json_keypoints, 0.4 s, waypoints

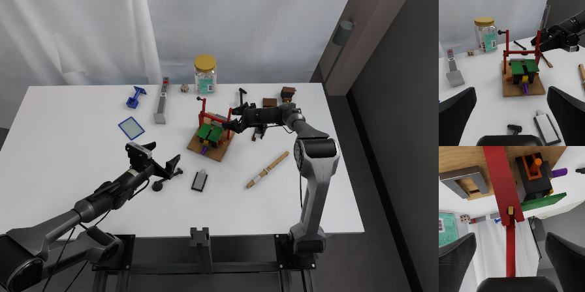R 451 -91 131, 25 85 -47, -88 40 25, 83. L 273 129 193, 79 -49 -36, -51 -86 6, 92. Camera -142 -38 951, 50 -1 -87, -1 -100 1
{"right": {"points": [421.2, -192.2, 187.4, 496.5, -111.4, 117.5, 405.5, -70.0, 143.8]}, "left": {"points": [177.7, 188.1, 236.1, 244.2, 81.0, 195.7, 301.1, 177.0, 189.4]}}

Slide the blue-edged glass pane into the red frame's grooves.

{"right": {"points": [410.2, -236.9, 209.3, 494.7, -166.2, 138.8, 401.6, -120.2, 150.7]}, "left": {"points": [291.5, 184.7, 252.1, 366.1, 99.0, 183.9, 388.0, 207.2, 164.1]}}
